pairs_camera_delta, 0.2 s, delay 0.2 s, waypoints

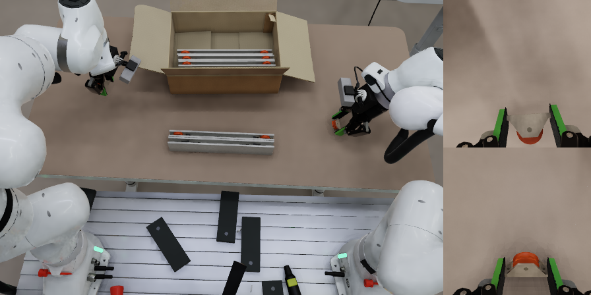R 345 -67 1135, -47 40 79, -4 -90 43, 50. L -347 -187 1155, -7 42 91, -28 86 -42, 50. Camera 1026, 0 -43 -90

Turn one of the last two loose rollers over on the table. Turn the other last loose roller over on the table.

R: position x=+15 y=-9 z=+3 rotation rx=-1.7 ry=-15.9 rz=-7.6 grip=-41 | L: position x=-3 y=+54 z=-25 rotation rx=+5.7 ry=-10.2 rz=+13.3 grip=-40
